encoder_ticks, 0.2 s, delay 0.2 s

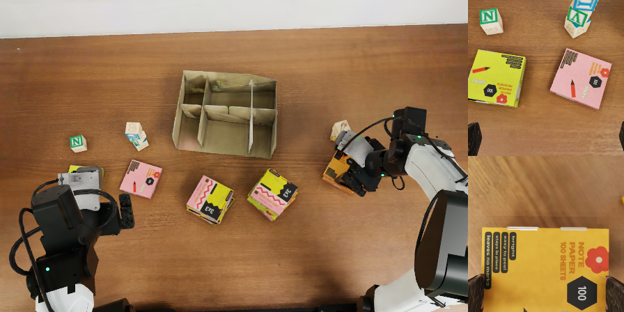R joints -14 99 55 -35 -25 -66, 329 -249 40, 24 37 -90, 82 -57 -2, 77. L joints 14 47 31 -33 8 9, 247 289 131, 66 3 -75, 5 -100 1, 100. Camera 32 33 899, 37 -2 -93, -3 -100 1
1891,3178,2678,1645,1758,1302,77,2209,2583,2396,1676,2137,2150,100

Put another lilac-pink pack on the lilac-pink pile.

1889,3136,2704,1613,1757,1304,100,2003,2616,2415,1656,2049,2067,100
